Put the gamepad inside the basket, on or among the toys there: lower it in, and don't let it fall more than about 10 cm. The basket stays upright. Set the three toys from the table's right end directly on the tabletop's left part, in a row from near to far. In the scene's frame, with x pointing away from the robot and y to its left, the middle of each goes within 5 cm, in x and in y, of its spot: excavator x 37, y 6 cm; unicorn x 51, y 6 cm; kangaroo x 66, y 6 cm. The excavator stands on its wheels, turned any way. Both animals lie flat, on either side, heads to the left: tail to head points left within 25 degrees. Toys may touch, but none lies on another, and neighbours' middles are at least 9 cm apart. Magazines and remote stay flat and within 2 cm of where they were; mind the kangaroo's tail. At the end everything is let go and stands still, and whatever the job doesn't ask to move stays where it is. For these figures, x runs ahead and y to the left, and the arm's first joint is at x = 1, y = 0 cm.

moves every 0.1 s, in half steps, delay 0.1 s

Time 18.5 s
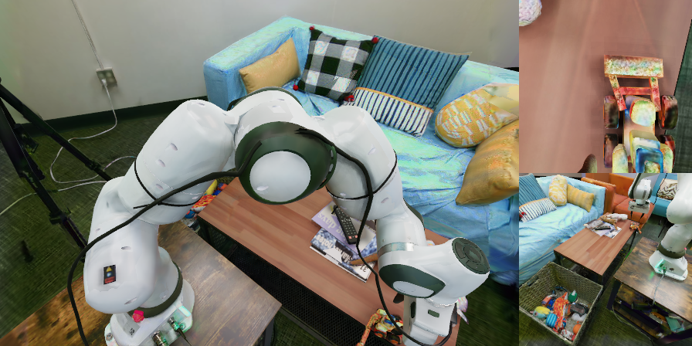C547 R592703305497600499462498407082e507562327

R520592504501494494500
R519576508501494494500
R519558506503494492500
R520546504503494492500
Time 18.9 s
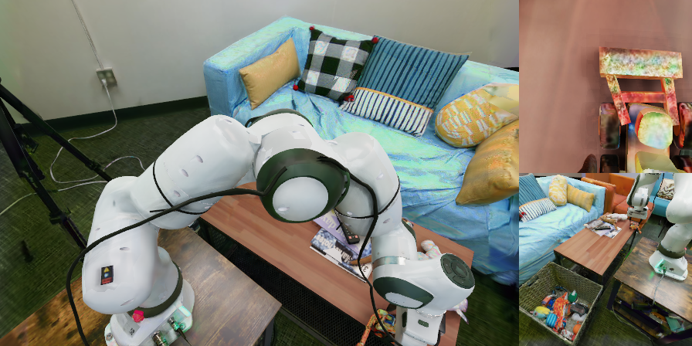C547 R592716305496600499462497407082e512570327

R518528502503496492500
R516516503503496494500
R514506503503496494500
R512502505503494494500
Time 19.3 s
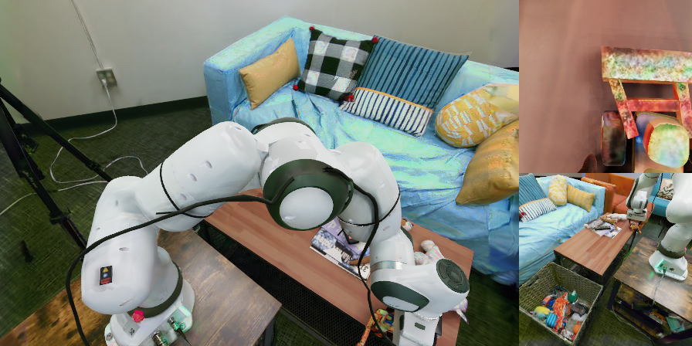C547 R593720305497600499462498407082e513573327

R510502505503494494500
R509502505503494494500
R508502503501496494460
R504502502502498496460
